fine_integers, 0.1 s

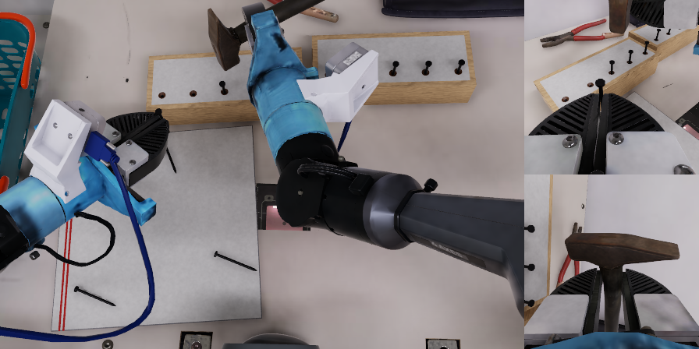R 400 63 150, 92 29 -25, 23 10 97, 20. L 300 179 98, 72 -56 -40, -61 -80 1, 2. Camera 1 -1 708, 37 8 -93, 4 -100 -7
39993,6347,15044,11771,16504,12612,1980,29994,17884,9756,22449,-7455,14576,162

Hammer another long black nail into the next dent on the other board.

39993,6347,15042,11772,16505,12611,0,30230,17892,10063,22376,-7530,14666,0
